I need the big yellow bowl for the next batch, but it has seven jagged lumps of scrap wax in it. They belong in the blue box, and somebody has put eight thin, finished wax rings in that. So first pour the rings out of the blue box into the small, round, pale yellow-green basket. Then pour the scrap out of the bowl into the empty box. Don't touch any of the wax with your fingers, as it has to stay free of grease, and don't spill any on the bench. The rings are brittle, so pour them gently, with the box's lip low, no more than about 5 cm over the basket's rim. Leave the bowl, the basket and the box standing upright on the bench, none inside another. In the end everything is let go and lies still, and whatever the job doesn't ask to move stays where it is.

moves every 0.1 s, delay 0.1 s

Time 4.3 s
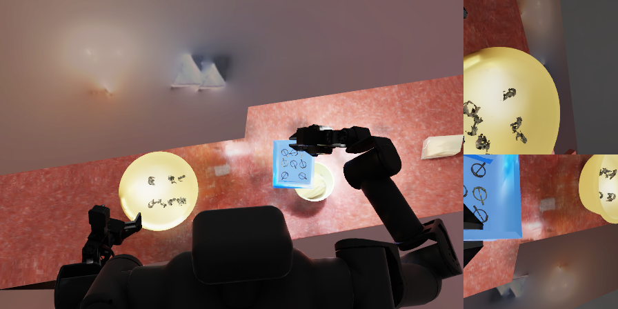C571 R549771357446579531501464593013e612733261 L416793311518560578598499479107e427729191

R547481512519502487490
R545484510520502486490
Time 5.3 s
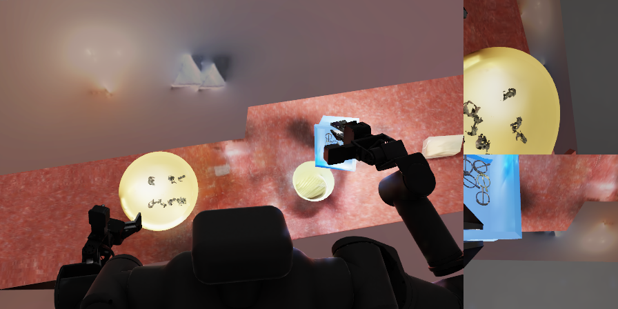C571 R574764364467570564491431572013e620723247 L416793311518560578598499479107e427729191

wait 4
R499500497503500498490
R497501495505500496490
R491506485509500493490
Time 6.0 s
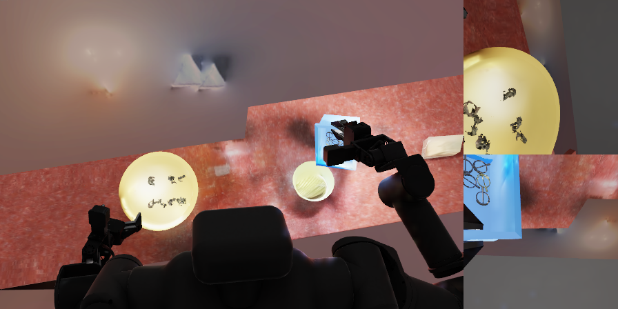C571 R574764363470568567489428569013e620724245 L416793311518560578598499479107e427729191

R488509478514500490490
R483512470516500489490
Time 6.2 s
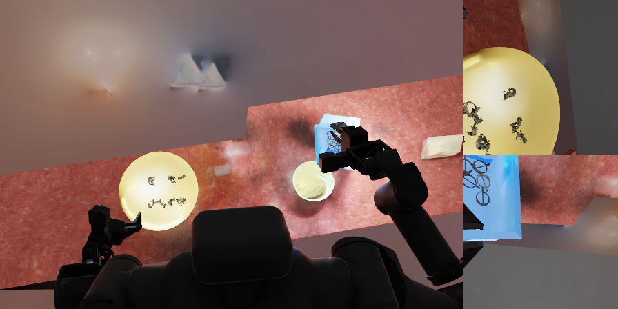C571 R573764361475561575483421559013e618724239 L416793311518560578598499479107e427729191

R481511469516501488490
R480508470514501490490
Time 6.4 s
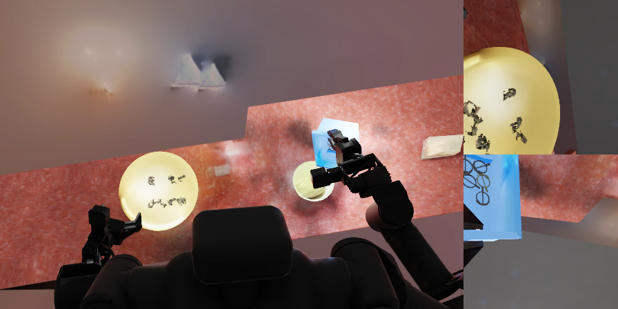C571 R570765355482552584476415547013e616725231 L416793311518560578598499479107e427729191

R482504474513500491490
R486503479511500492490
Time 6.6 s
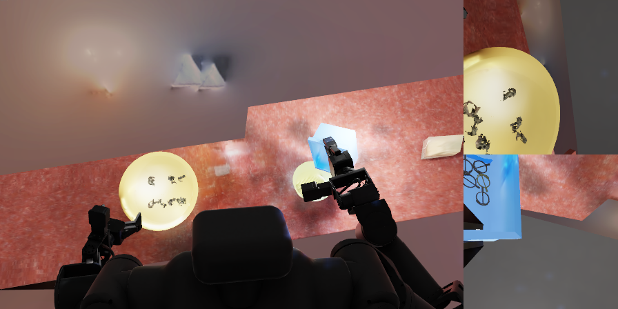C571 R567765350486543589470412537013e613725226 L416793311518560578598499479107e427729191

R487503483509500494490
R489503485508500494490
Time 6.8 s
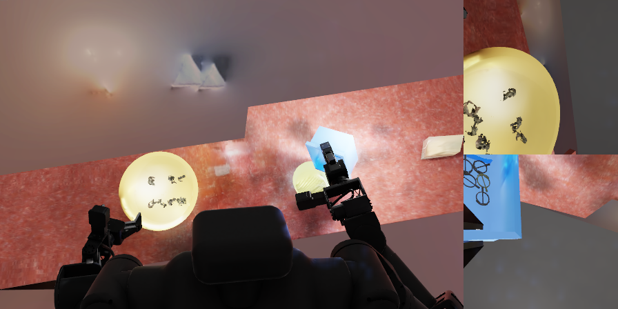C571 R565764347488536592465411530013e610726222 L416793311518560578598499479107e427729191

R490503486508500494490
R491505486508500494490
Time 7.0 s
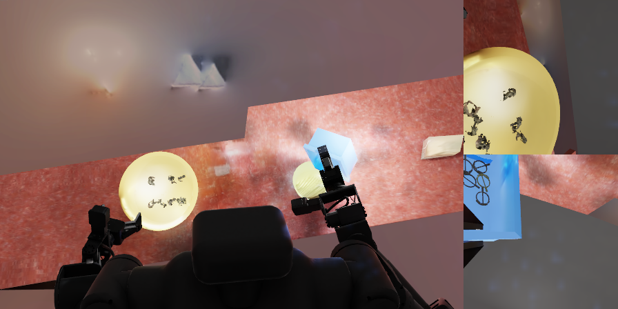C571 R563764345489530595461411524013e608727219 L416793311518560578598499479107e427729191

R491505487508500494490
R491506487507500495490
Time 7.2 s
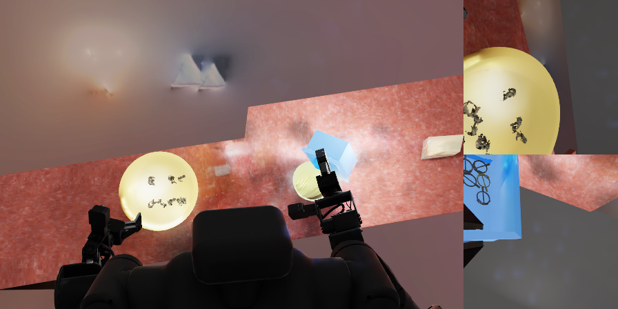C571 R562764342490524597456412517013e605728216 L416793311518560578598499479107e427729191

R491506487507500495490
R491507487508500494490
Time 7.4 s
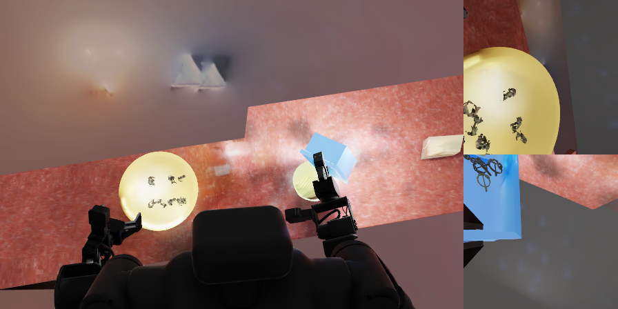C571 R560764340491518598453413512013e602729214 L416793311518560578598499479107e427729191

R491507487508500494490
R491508487508500494490
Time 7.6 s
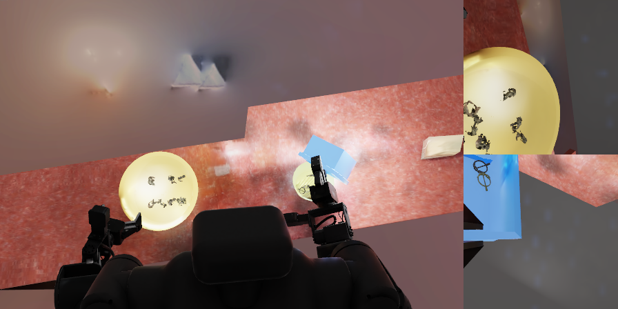C571 R558765338492511599449414505013e599730212 L416793311518560578598499479107e427729191

R492508488508500494490
R492509489507501494490
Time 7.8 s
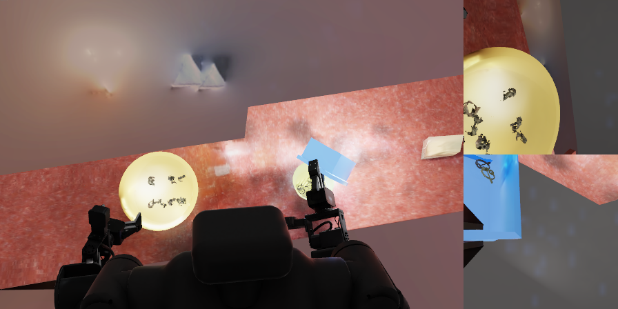C571 R557766335492505600445416500013e596731210 L416793311518560578598499479107e427729191

R493508490507501494490
R494506493505500497490
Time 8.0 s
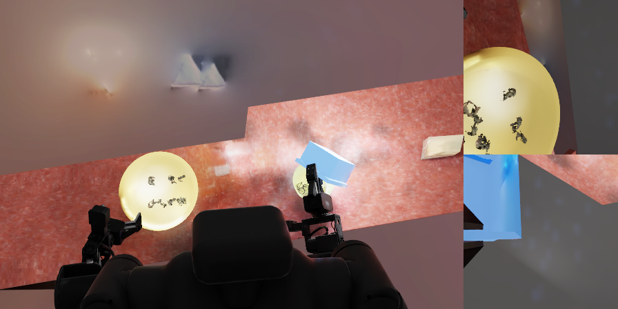C571 R556767333493499600441419495013e592733209 L416793311518560578598499479107e427729191

R497505496503500498490
R498502499
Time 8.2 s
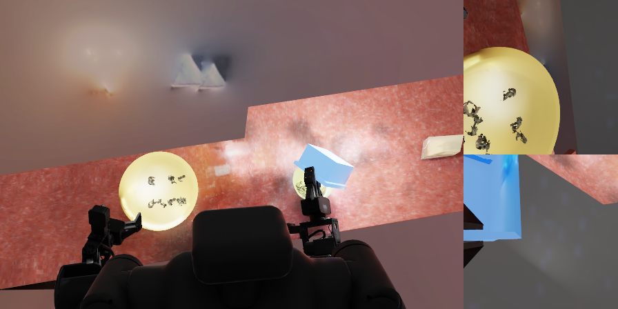C571 R555768332493497600440420493013e591734209 L416793311518560578598499479107e427729191

R499502500
R499500500
